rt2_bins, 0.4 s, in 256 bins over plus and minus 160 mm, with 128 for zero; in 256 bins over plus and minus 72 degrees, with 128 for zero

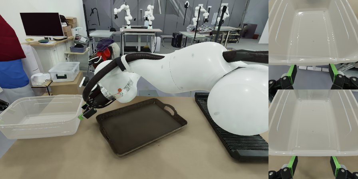R 522 283 73, -10 77 -63, 99 12 -1, 74. L 480 606 70, 10 -77 -63, -99 -13 0, 74. Camera -51 24 515, 88 1 -47, 1 -100 1

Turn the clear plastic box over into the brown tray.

0 130 117 178 135 148 128 38 129 115 179 116 146 129 40
